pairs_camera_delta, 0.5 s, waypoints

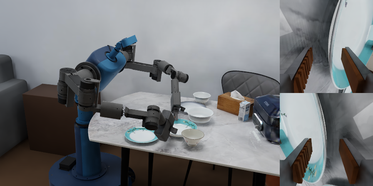R 163 218 1637, 35 49 80, -38 85 -36, 29. L 213 155 1809, -1 92 -39, 0 -39 -92, 30. Base. Head 0 67. Camera 796, 0 -94 -34

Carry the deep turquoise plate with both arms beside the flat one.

R: position x=+0 y=+1 z=+1 rotation rx=-0.1 ry=+0.0 rz=-0.1 grip=-3 | L: position x=+0 y=+3 z=-1 rotation rx=+0.0 ry=+0.1 rz=+0.0 grip=-4 | base forward=+0 left=+0 turn_left=+0.0
